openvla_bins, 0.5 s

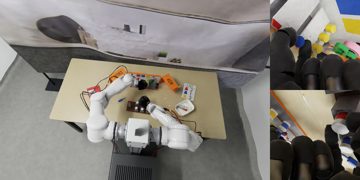R 71 126 1423, -6 38 92, 42 85 -32, 19, tips -36 -146 185, -18 -169 182, -25 -129 97, -21 -133 86, 2 -125 79. L 69 -48 1492, -5 2 100, 100 2 5, 12, tips -27 136 199, -11 153 190, -20 121 109, -9 124 99, 0 122 84. Camera 1372, 1 -46 -89

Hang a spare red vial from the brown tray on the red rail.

128 128 128 128 128 128 0 128 128 128 128 128 128 128 128 128 128 128 128 128 128 128 129 127 128 126 129 129 0 128 128 128 128 128 128 128 128 128 128 128 128 128 128 128
